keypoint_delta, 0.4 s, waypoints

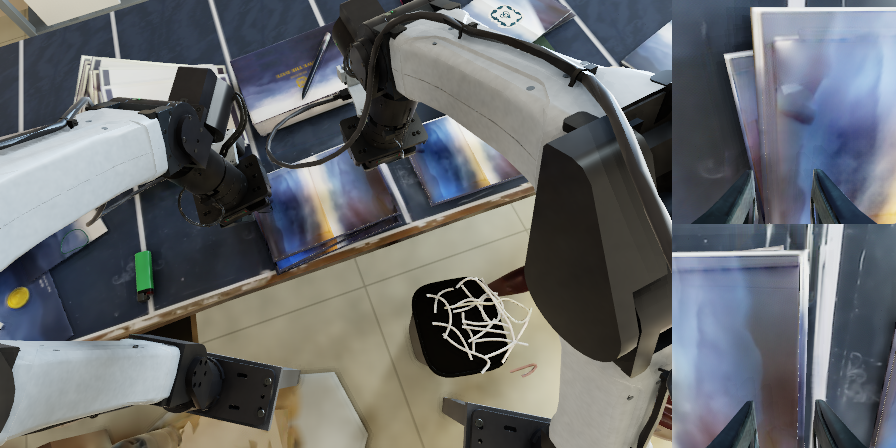R 16 498 299, -11 99 9, 93 7 35, 29. L -169 517 232, 17 98 9, 92 -19 34, 29. Camera 562, -8 93 36, 100 9 0

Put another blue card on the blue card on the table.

R502534498496499497505500500 L499527500505500499496501497
